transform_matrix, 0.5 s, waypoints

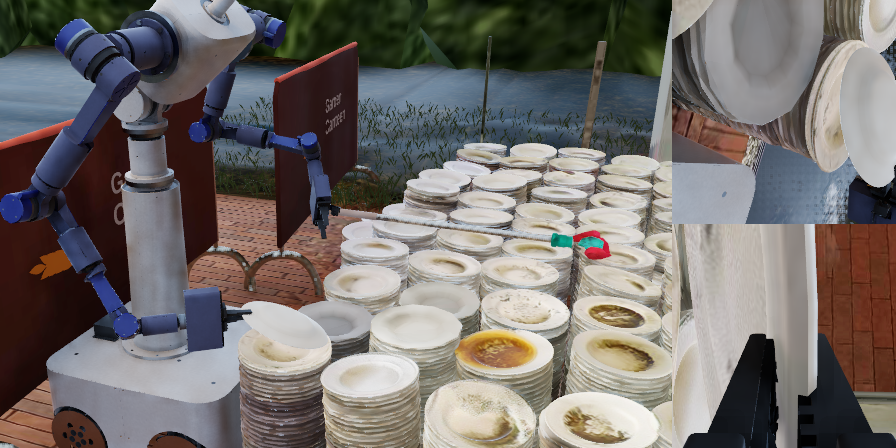R 248 -252 590, 81 58 -1, -1 3 100, 4. L 272 238 647, 40 -70 -59, 29 -51 81, 64. Camera 995 -1688 1411, -32 88 -34, 94 34 0
right matrix: -0.580 -0.011 0.815 0.248 0.814 0.032 0.580 -0.252 -0.032 0.999 -0.010 0.590; gripper: 0.004
left matrix: 0.868 0.291 0.402 0.272 0.496 -0.508 -0.704 0.238 -0.001 0.810 -0.586 0.647; gripper: 0.064

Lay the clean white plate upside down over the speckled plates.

right matrix: -0.578 -0.012 0.816 0.250 0.816 0.034 0.578 -0.249 -0.034 0.999 -0.009 0.572; gripper: 0.000
left matrix: 0.869 0.294 0.398 0.272 0.495 -0.509 -0.705 0.239 -0.005 0.809 -0.588 0.647
